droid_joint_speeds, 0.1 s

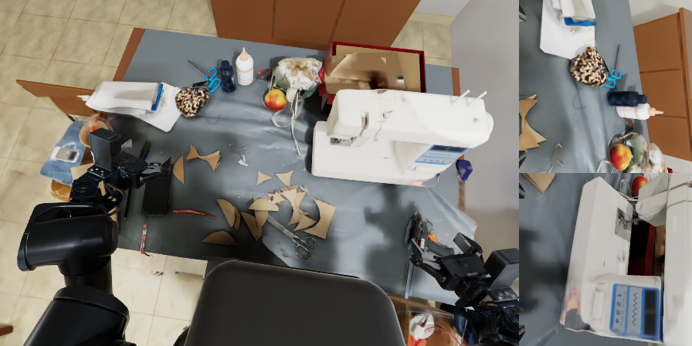R joints 52 -10 -48 -155 -24 51 39, 251 -367 170, 77 23 -59, 27 -96 -3, 107. L joints 24 16 28 -152 5 73 -36, 362 337 173, 79 -19 -58, -25 -97 -3, 107. Camera 163 29 796, 27 4 -96, 15 -99 0

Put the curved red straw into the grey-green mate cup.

[-0.14, -0.33, -0.83, 0.61, -0.27, -0.10, 0.64, 0.00, 0.00, 0.00, 0.00, 0.00, 0.00, 0.00, 0.00, 0.00]
